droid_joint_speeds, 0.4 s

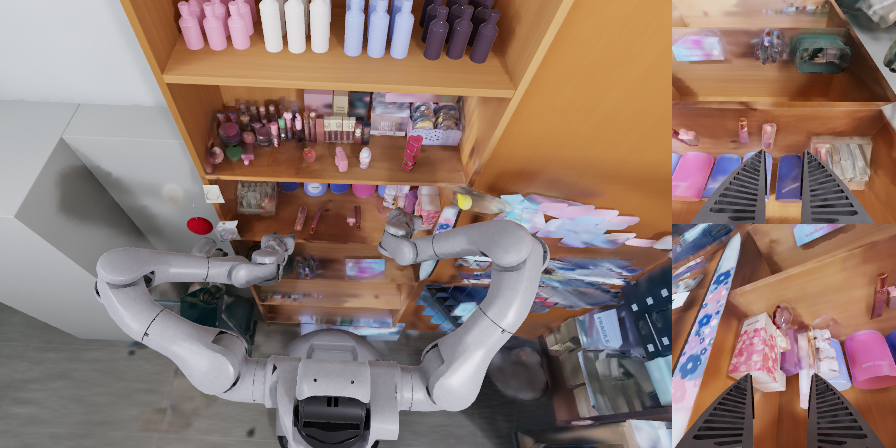R joints 68 -31 -155 -134 -21 -36 56, 601 -240 182, 70 -29 -66, 36 93 -2, 68. L joints -58 64 153 -146 61 12 -61, 527 194 123, 71 0 -70, 0 100 0, 44. Camera -119 4 1270, 52 1 -85, 4 -100 2

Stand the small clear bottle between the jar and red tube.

[-0.36, 0.19, -0.07, 0.00, -0.16, -0.52, 0.00, 0.42, 0.00, 0.00, 0.00, 0.00, 0.00, 0.00, 0.00, 0.63]
